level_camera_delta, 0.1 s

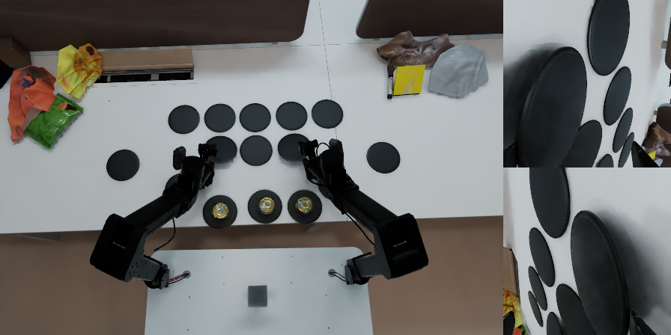R 151 1038 377, -40 57 71, 28 82 -50, 69. L -140 1037 369, 29 58 76, 21 -82 54, 71. Camera 1098, -1 95 30, 100 1 0

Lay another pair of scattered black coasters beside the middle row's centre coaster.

R502505497500500500519 L498505497500500500517
